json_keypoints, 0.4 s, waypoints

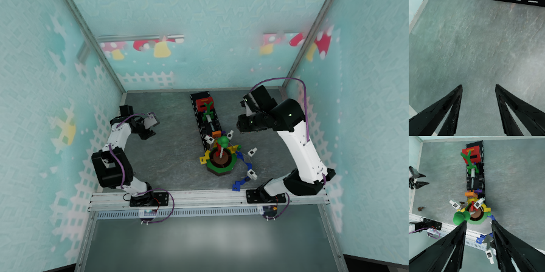R 224 -152 353, 41 23 -88, 19 -97 -17, 42. L 359 306 110, 40 -33 -86, -81 -56 -16, 54. Camera -148 6 953, 48 0 -88, -2 -100 -1
{"right": {"points": [174.3, -179.8, 458.4, 218.2, -121.8, 358.1, 230.1, -181.7, 347.8]}, "left": {"points": [311.1, 346.0, 212.7, 328.4, 285.8, 103.8, 388.8, 327.1, 115.8]}}

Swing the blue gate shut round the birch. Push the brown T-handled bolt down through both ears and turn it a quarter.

{"right": {"points": [170.7, -159.1, 464.1, 205.0, -91.7, 365.9, 231.4, -146.9, 356.7]}, "left": {"points": [267.8, 369.1, 216.3, 275.1, 329.1, 97.3, 336.0, 371.0, 110.7]}}
